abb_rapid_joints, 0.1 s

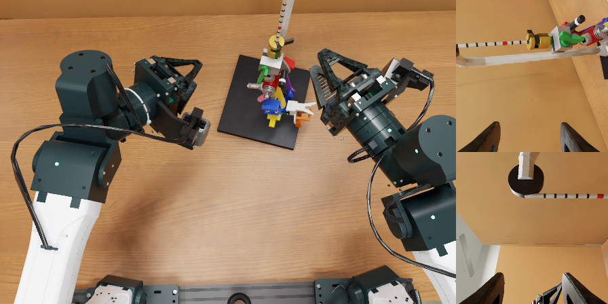R joints 18 56 59 1 -17 91, 318 -99 455, 83 56 7, 5 4 -100, 44. L joints -12 71 79 -32 32 105, 342 88 395, 64 -68 -35, -24 26 -94, 44. Camera 34 43 928, 32 -1 -95, -3 -100 0
T_ROB_R: MoveAbsJ [18.2,56.2,59.3,0.7,-17.1,91.5], vmax, fine, tool0;
T_ROB_R: g_MoveTo 43.8;
T_ROB_L: MoveAbsJ [-12.1,71.3,78.6,-32.2,32.4,104.8], vmax, fine, tool0;
T_ROB_L: g_MoveTo 44.0;

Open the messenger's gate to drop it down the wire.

T_ROB_R: MoveAbsJ [17.2,56.8,58.5,0.0,-14.6,91.5], vmax, fine, tool0;
T_ROB_R: g_MoveTo 42.8;
T_ROB_L: MoveAbsJ [-11.9,70.7,78.6,-32.2,34.3,104.6], vmax, fine, tool0;
T_ROB_L: g_MoveTo 45.1;
